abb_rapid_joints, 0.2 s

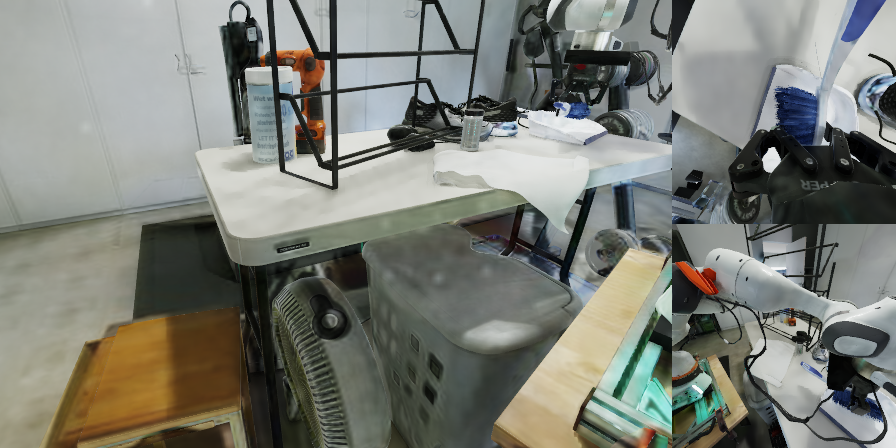R joints -42 46 -21 -69 18 114 4, 623 435 67, 1 3 -100, -37 93 3, 62. Camera -636 51 253, 59 68 -43, 75 -66 -1
MoveAbsJ [-41.5,46.5,-21.3,-68.8,18.3,114.1,3.7], vmax, fine, tool0;
g_MoveTo 62.0;

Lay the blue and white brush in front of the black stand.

MoveAbsJ [-41.6,44.3,-22.9,-62.0,16.1,104.6,5.2], vmax, fine, tool0;
g_MoveTo 22.0;
